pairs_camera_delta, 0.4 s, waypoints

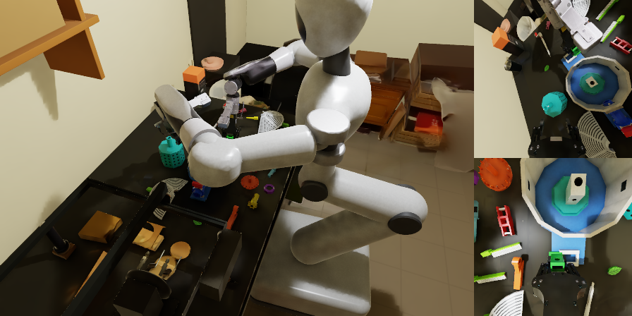R -31 -85 1434, -7 87 48, -96 -19 20, 30. L -250 -89 1217, -14 30 94, 60 78 -16, 57. Camera 976, 0 -72 -69

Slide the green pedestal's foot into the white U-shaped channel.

R: position x=-5 y=-1 z=+1 rotation rx=+0.1 ry=-0.1 rz=-0.2 grip=-30 | L: position x=+0 y=+0 z=+0 grip=+1
